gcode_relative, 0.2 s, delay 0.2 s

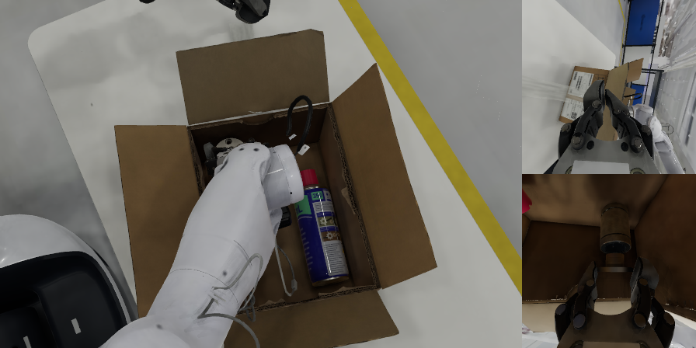R 446 3 110, 7 50 -86, -99 14 1, 58. L 583 157 224, 53 -78 -34, 13 -33 94, 0. Camera 336 -331 1052, 14 28 -95, 89 -45 0

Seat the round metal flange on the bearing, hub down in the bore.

T1 G91 G1 X0.0 Y0.8 Z-5.0 A1.0 B-0.2 C0.4 S17.0
